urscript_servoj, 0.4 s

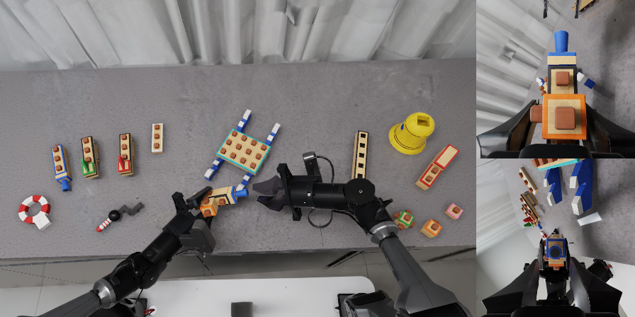R joints 13 75 -48 75 59 14, 251 -49 140, 19 88 -44, -52 -29 -81, 34. L joints -46 63 -19 -18 -26 70, 258 70 97, 76 -60 -27, -52 -29 -81, 43. Camera -6 -8 888, 42 1 -91, -2 -100 -2
servoj([0.2290, 1.3077, -0.8390, 1.3022, 1.0342, 0.2396]) # right
rq_move(167) # right
servoj([-0.8111, 1.1015, -0.3386, -0.3066, -0.4608, 1.2172]) # left
rq_move(146) # left

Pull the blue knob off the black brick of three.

servoj([0.3221, 1.3497, -0.8484, 1.3315, 0.9432, 0.2400]) # right
rq_move(168) # right
rq_move(255) # left
